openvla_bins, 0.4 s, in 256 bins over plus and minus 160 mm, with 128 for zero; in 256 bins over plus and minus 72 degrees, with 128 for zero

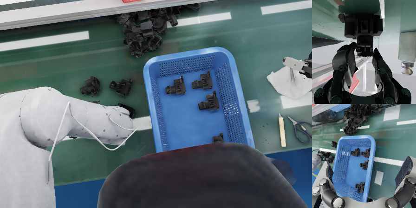R 359 -122 723, -58 -50 64, 80 -20 57, 121. L -306 62 942, -77 -1 64, -14 98 -16, 27. Camera 1007, 0 -19 -98

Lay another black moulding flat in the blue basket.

128 128 128 128 128 128 255 128 127 124 128 128 128 0
